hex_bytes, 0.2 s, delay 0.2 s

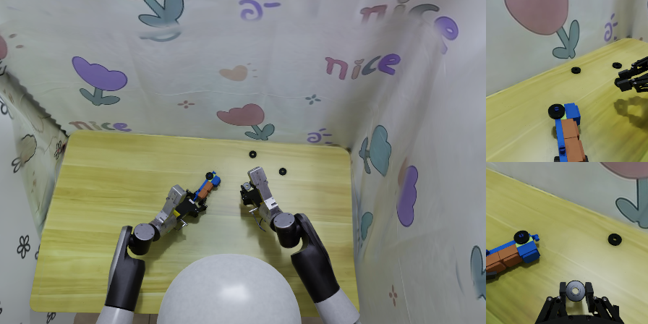R 33 1184 409, -39 59 70, 88 2 47, 24. L -130 1229 386, 57 50 65, 75 0 -66, 28. Camera 1248, 1 92 39, 100 -1 0

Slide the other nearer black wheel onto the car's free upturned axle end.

8B16518AE99684E6D9CEC7FD804802800800800C6F
